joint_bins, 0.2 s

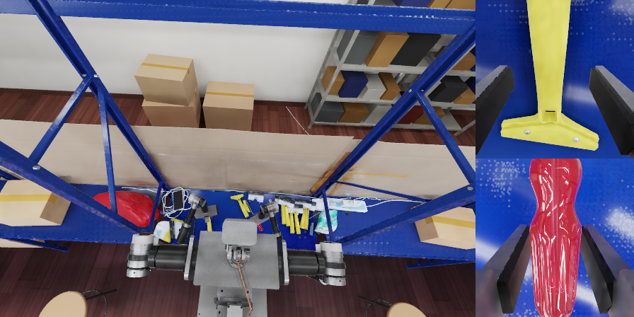R joints 103 -98 -111 -106 -3 122 -8, 275 -148 57, -1 -1 -100, 48 -88 0, 26. L joints 72 88 110 107 -10 -123 -37, 302 203 57, 0 1 -100, -23 97 1, 43. Camera -87 15 1464, 53 0 -85, 4 -100 2

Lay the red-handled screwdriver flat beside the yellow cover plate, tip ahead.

125 127 127 128 127 126 141 62 128 128 128 128 128 128 128 132
